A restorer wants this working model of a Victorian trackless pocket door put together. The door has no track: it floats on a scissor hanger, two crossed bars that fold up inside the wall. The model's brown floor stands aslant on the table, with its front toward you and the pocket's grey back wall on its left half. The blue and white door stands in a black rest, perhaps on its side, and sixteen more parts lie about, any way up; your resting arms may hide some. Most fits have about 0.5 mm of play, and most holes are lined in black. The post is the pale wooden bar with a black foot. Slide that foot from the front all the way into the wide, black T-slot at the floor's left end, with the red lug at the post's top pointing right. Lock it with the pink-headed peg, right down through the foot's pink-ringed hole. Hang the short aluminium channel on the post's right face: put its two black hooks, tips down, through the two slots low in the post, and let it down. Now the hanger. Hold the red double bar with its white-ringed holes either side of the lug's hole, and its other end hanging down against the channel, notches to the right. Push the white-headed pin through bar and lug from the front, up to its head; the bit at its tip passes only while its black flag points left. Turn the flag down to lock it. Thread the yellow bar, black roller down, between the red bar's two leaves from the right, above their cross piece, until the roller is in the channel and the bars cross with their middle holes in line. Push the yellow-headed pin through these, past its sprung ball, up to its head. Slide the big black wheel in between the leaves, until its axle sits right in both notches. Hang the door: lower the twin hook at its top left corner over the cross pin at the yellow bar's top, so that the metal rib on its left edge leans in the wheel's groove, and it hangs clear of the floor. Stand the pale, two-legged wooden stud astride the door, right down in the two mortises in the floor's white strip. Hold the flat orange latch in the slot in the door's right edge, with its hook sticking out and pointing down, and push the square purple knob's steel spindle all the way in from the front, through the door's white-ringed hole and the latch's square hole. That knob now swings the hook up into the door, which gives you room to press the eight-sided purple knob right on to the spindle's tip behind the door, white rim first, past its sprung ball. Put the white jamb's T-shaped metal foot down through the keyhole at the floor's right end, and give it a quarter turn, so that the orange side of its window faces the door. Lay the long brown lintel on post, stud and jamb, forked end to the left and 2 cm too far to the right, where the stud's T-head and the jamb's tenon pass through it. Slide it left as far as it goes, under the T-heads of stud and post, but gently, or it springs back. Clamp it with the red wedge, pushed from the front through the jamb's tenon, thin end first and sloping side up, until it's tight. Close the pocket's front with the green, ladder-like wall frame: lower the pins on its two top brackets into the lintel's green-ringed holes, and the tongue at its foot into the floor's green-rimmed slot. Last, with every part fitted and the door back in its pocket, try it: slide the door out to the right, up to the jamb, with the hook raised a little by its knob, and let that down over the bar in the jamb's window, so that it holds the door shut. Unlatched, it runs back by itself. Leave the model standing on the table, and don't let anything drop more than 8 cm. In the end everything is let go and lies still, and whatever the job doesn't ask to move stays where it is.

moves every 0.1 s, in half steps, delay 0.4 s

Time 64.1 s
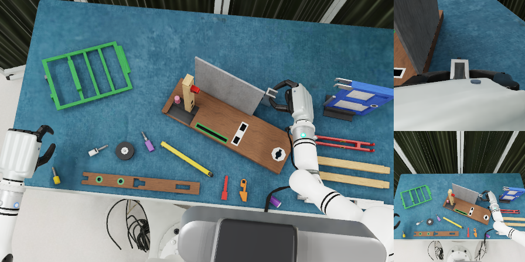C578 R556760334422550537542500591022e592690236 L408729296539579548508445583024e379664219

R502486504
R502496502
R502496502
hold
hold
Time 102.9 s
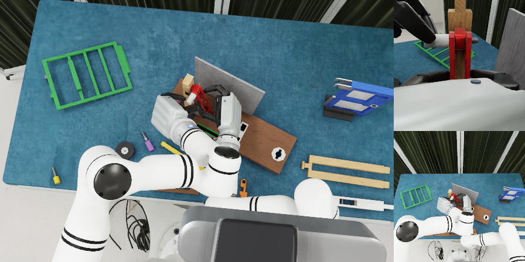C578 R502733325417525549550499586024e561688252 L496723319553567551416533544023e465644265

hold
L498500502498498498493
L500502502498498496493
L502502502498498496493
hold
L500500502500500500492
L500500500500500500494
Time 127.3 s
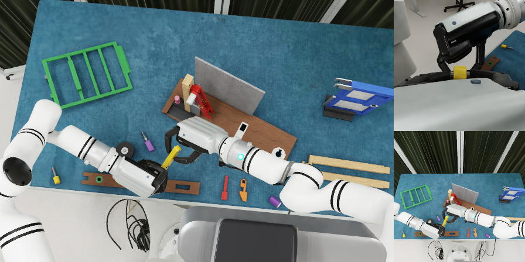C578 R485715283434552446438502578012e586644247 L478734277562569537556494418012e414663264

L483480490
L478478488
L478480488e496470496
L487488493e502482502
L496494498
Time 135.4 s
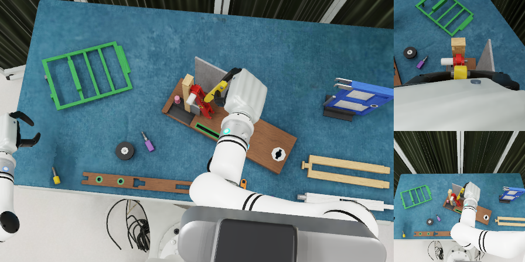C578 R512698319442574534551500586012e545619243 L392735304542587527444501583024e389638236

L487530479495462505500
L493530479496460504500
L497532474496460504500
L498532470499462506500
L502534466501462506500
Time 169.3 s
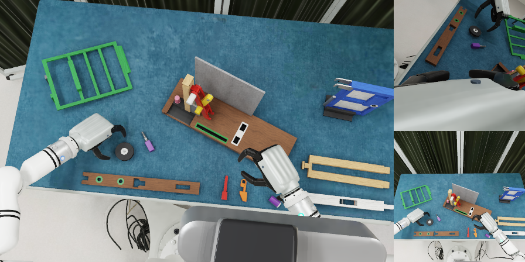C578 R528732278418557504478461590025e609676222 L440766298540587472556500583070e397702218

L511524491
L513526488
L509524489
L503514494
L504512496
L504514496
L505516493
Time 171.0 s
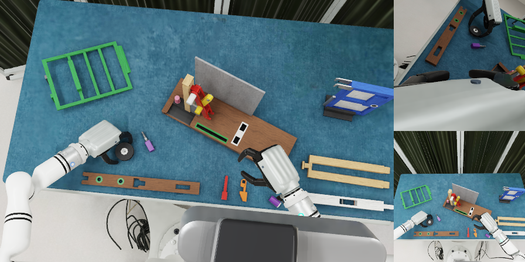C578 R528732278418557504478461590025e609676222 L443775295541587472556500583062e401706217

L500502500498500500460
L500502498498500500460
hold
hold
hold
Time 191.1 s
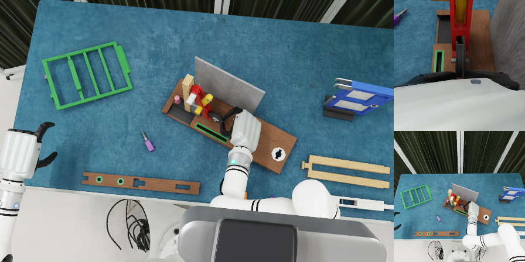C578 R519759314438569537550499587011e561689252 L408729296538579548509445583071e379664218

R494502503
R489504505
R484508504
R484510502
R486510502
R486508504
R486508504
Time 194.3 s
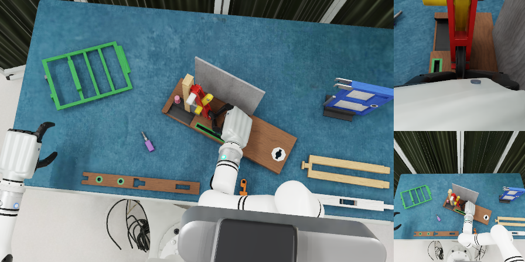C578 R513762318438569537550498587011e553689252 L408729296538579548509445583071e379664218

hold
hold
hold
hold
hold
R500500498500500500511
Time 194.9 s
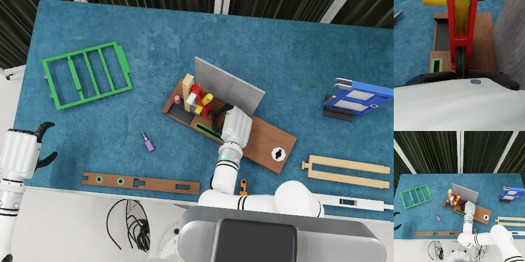C578 R513763318438569537550498587011e553689252 L408729296538579548509445583071e379664218

R502498498500500500511
R502496498500500500514
R504496498500500500512
R514488496500500500508
R521480491
R527476491e518472512
R527476491e518472512
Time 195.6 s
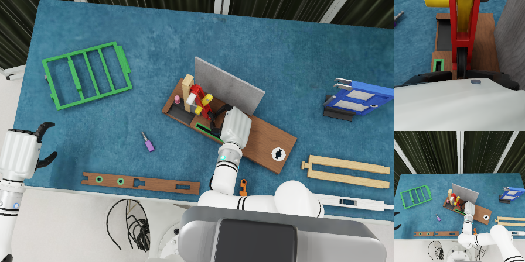C578 R513762317438569537550499587021e553688253 L408729296538579548509445583071e379664218

R520486496
R510494501
R506500499
R504500500
R506500499
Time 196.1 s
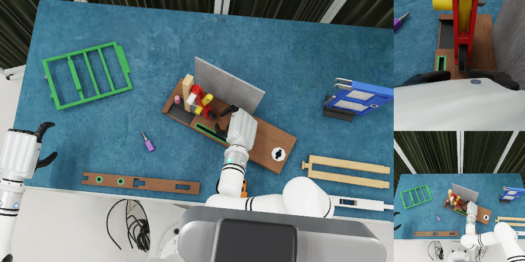C578 R517757315438569537549499587022e556684254 L408729296538579548509445583071e379664218

R506500499
R506500499
R504500502
R504500502
R504500502
R504500500
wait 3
R526500485492514497500
R551498470481526496500
R562492464477530497500
R563488468479528496500
R542492481488518497500
R545488487488514497505
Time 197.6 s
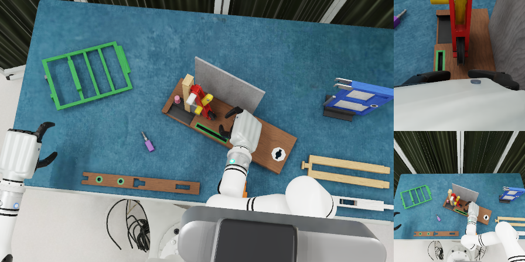C578 R522758312442573537557503582022e558683254 L408729296538579548509445583072e379664218

R557482487483514496505
R569476490483516494505
R578458499483510494505
R591442507481504494500
R596422525487498493505
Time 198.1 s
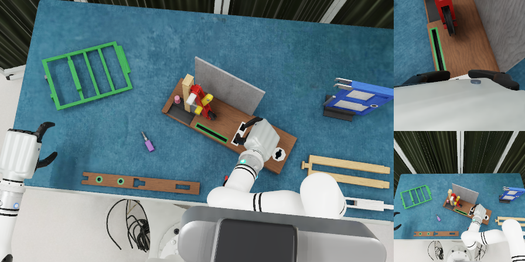C578 R536755306451580535570513570024e564677255 L408729296538579548509445583072e379664218

R586416530491494495500
R578410531494490497500
R576408529496486496500
R574406528498484498505e570428441
R575406523498486498505e561434436
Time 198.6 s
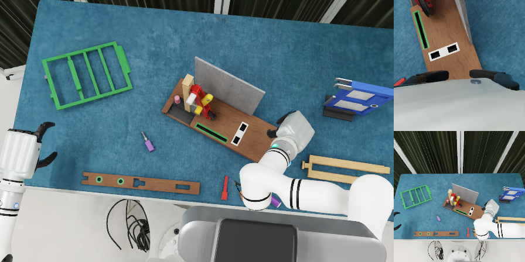C578 R557741308457588522571518568027e580661252 L408729296538579548509445583072e379664218

R580412513498486498505
R587416506500486496505
R585446502501488494505
R579474501504490496500
R572490498501488494500
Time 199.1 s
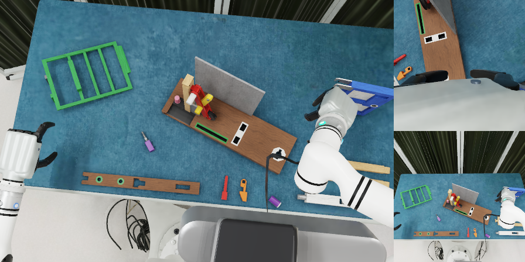C578 R576719313458590511561519577030e596644239 L408729296538579548509445583072e379664218

R548492500502494496500
R544504513505490495500
R551518522505480491500
R567524524505480489500
R558528531507478491500
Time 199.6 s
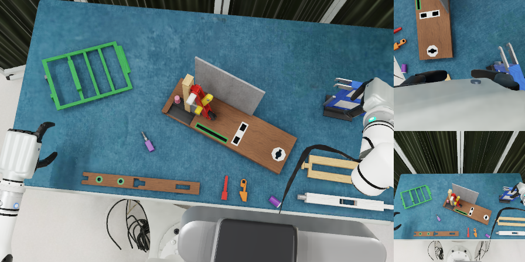C578 R594711313463592507555516582031e604637225 L408729296538579548509445583072e379664218

R550530534507476491500
R542528531505480493500
R522516520504488498500
R516514516504490498500
R516514518504488496500
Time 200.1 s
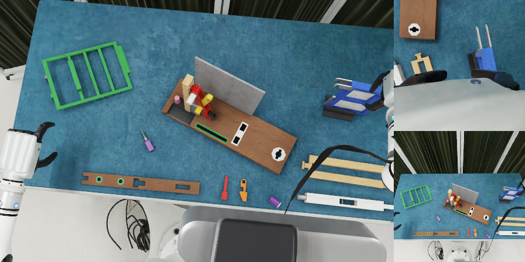C578 R608717319470595506539507592031e608642220 L408729296538579548509445583072e379664218

R520516516504490496500
R514512512504492498500
R511512511502492498500
R509510509502492498500
R507508509502494498500
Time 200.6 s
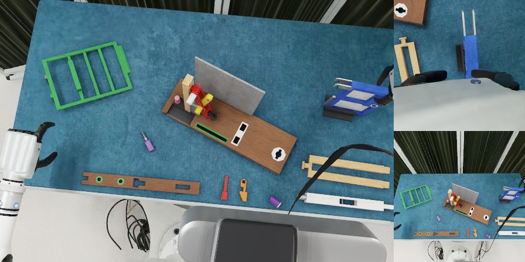C578 R614720324473596506530502595031e610647220 L408729296538579548509445583072e379664218

R507508509502494498500
R509508509502494498500
R503506508
R498504504
R496502502
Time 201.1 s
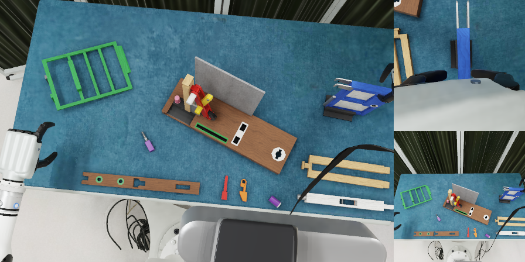C578 R618722326475597506524500597031e610649221 L408729296538579548509445583072e379664218

hold
hold
R494512503
R492522503
R494526501
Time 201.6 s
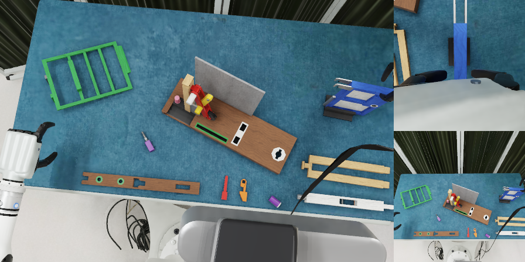C578 R618722327476597507523499597032e610650222 L408729296538579548509445583072e379664218

R498518500
R498514500
R496514502
R496516500
R498512500
R498510500498500500490
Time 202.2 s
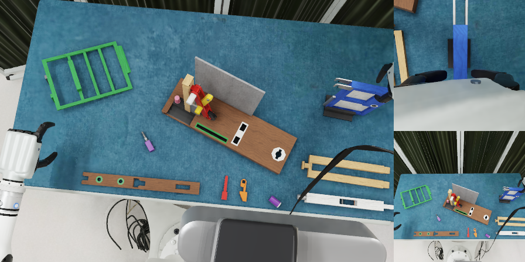C578 R617727328476597507522499597032e611654222 L408729296538579548509445583072e379664218

R498508500498500500490
R496506502500500500492
R498504502
R500502500500500500480
R500502500500500500482
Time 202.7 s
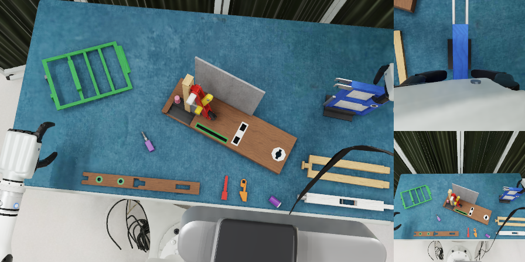C578 R617729328475597506523500597029e611657222 L408729296538579548509445583072e379664218

R500502500500500500488
R500500500500500500488
R500500500500500500488
hold
hold
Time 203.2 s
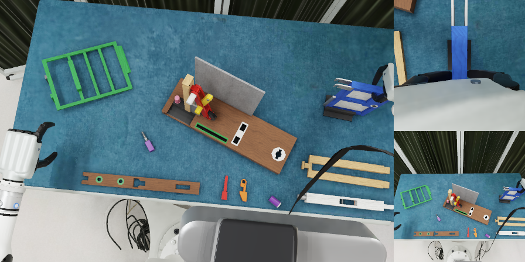C578 R616730328476597506522500597018e610656222 L408729296538579548509445583072e379664218

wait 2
R500488500
R500474500
R500462502
R500460502
R500462502
R500462502
R498474502
R498488502
R498496502
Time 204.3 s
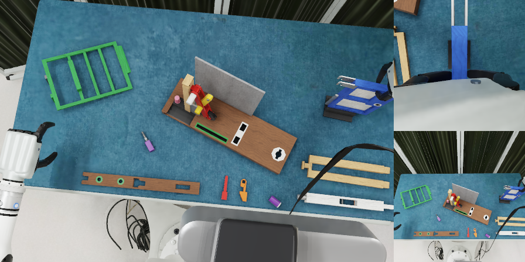C578 R616723327475597506523500597018e610651222 L408729296538579548509445583072e379664218

R500496502
R500496502
R500494502
R500494502
R500496502
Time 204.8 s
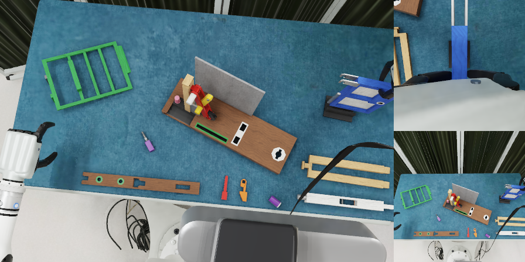C578 R616721327475597505523500597018e609647222 L408729296538579548509445583072e379664218

R502496502
R500496502
R500496502
R502496502
R500496502
R475484493498500498490
R448474482494498497490
R431464480493496495490
R456472487
R460476487498500496490
R451476480496500496490
R433468478496498496490
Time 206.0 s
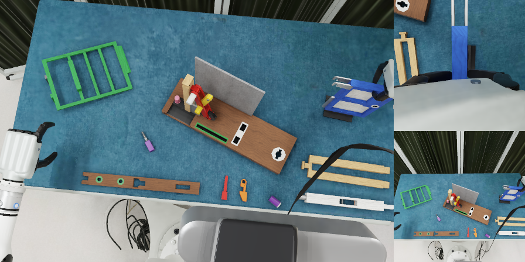C578 R607717324477597501522504598018e608643222 L408729296538579548509445583072e379664218

R456476485
R458478483498502496490
R451478476496506496490
R432472472498504498490
R455480481
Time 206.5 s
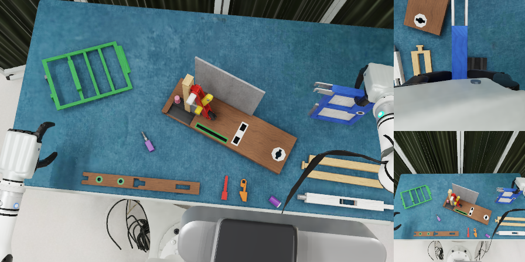C578 R595712320478598498521507598018e605636222 L408729296538579548509445583072e379664218

R458484483498504498490
R447482478496506500490
R428478474494504501490
R454484483
R452490489498504500490
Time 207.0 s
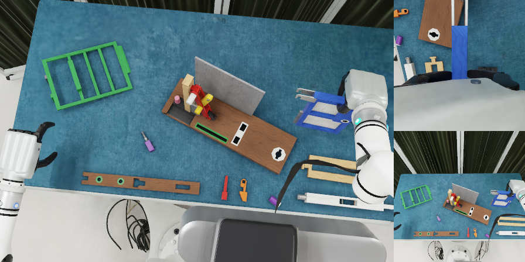C578 R584709313480598496527510596018e601631225 L408729296538579548509445583072e379664218

R438496489496506502490
R420496487496502502490
R447496492
R449500496500502498490
R437506499502506498490
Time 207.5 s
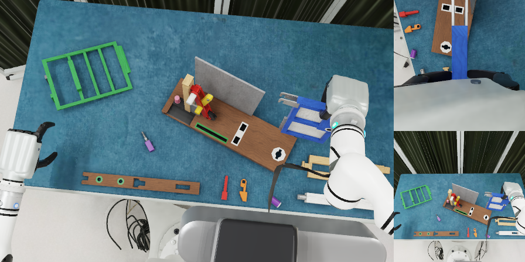C578 R569706309478597493531514594018e595629231 L408729296538579548509445583072e379664218

R419508499502504498490
R447506498
R450510502504506498490
R442516505508512497490
R428518504507508495490
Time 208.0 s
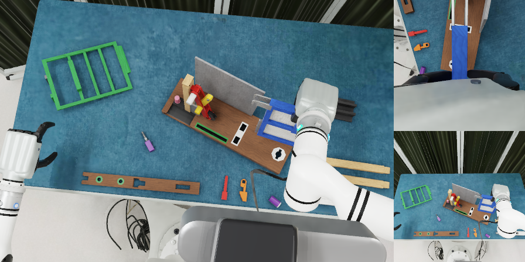C578 R553706308478597494534514593018e584630241 L408729296538579548509445583072e379664218

R448514502505506495490
R460514505507506495490
R464514506508508497490
R464514504508506497490
R472510505506504497490
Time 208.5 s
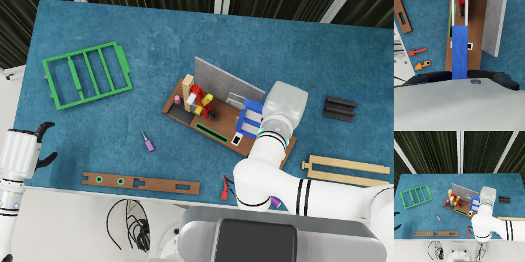C578 R539710308479598500541509591018e568635251 L408729296538579548509445583072e379664218

R478508505506504497490
R482504504506504497490
R484504502
R484504504504502500490
R484504504504504500490
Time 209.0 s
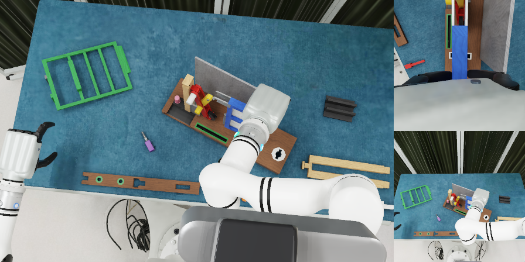C578 R532713309481598507546503589018e557639255 L408729296538579548509445583072e379664218

R486504504
R490502503502502500490
R496500502
hold
hold
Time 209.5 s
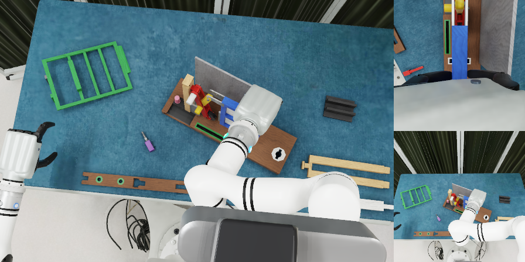C578 R528714310482598510548500588018e552641256 L408729296538579548509445583072e379664218

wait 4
R500506498
R502512498
R502516498
R502514498
R500514498
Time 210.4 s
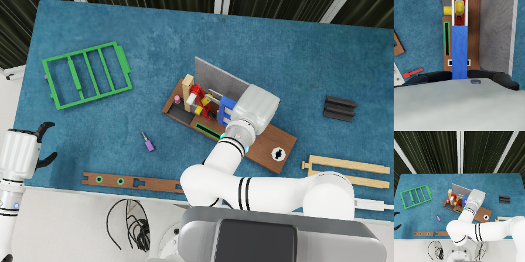C578 R528714310482598511549499587018e550642256 L408729296538579548509445583072e379664218

R500514500
R500510498
R500504500
hold
hold
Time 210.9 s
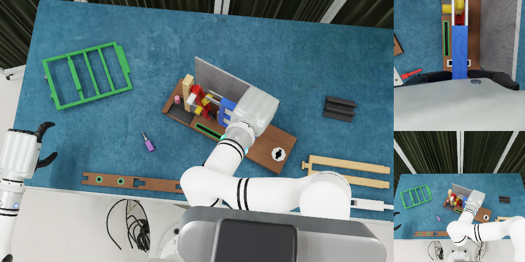C578 R528718310482598511549499587018e550644257 L408729296538579548509445583072e379664218

R500506498
R500512498502498500490
R500514498
R502512498500500502490
R502510500502500504490
R500510500502500504490
R500508498
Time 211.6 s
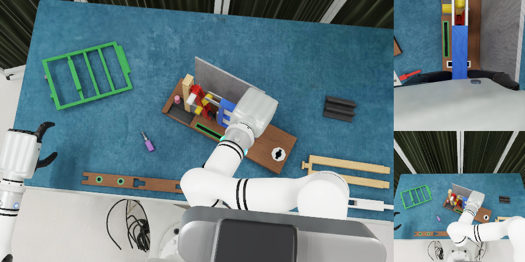C578 R528720310482598512548498588018e550645257 L408729296538579548509445583072e379664218

R500504498
hold
hold
hold
hold
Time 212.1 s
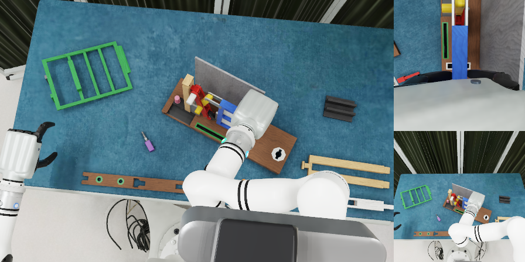C578 R528721310480597513549498587018e550647257 L408729296538579548509445583073e379664218

hold
hold
R500500500500500500514
hold
hold
R500500500500500500494
R500500498500500500493
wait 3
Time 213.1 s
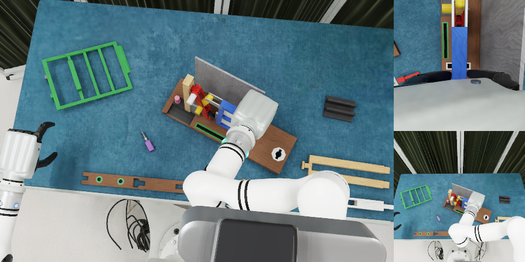C578 R528721310480597513549498587020e550647257 L408729296538579548509445583073e379664218

hold
R500500500500500500511
R500498500500500500511
R502496500500500500515
R502494500500500500514
R504482498500500500509
R506472497
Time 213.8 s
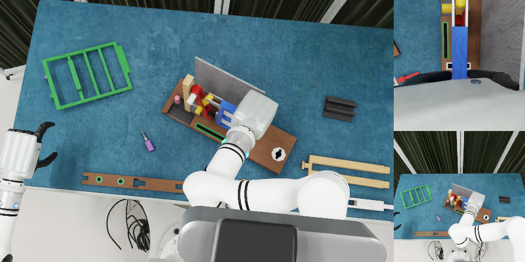C578 R528721310480597513549498587020e551646257 L408729296538579548509445583073e379664218

R508464497
R508464497
R504478500
R502490502
hold
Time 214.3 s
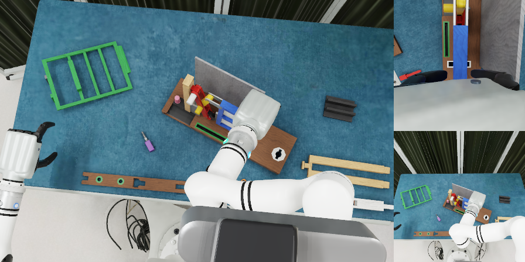C578 R529717309480597513549498587031e552644257 L408729296538579548509445583073e379664218

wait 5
R527498487494494501510
R553494474488488503510
R571488469488488503507
R546490480492492503500
R546500482494492501511
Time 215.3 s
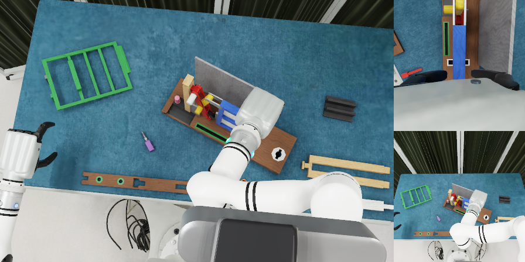C578 R531714308480597511546500589034e557640255 L408729296538579548509445583073e379664218

R556510479492490501511
R574512475490492501507
R547506486494496503500
R543518493496498502511
R547534492496498500511
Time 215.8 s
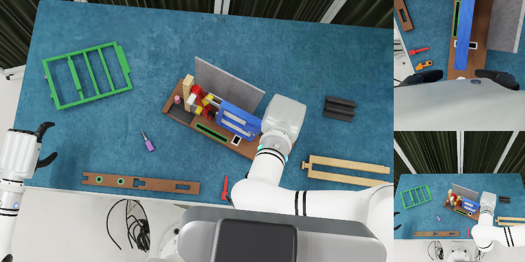C578 R545714301478598500538509592045e574636250 L408729296538579548509445583073e379664218

R565544486494502501508
R541528493
R538530496498502498511
R542542497498502498511
R553556492496502498507
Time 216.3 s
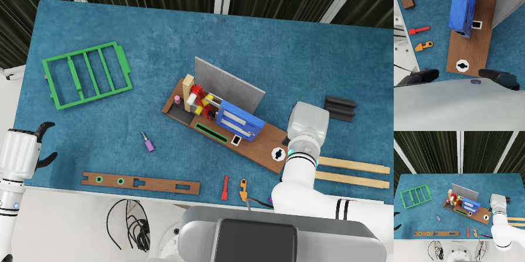C578 R558720298477597494535514593053e588636243 L408729296538579548509445583073e379664218

R536540494
R535536492498500500511
R543542491496498498511
R558550483494498497507
R537532490
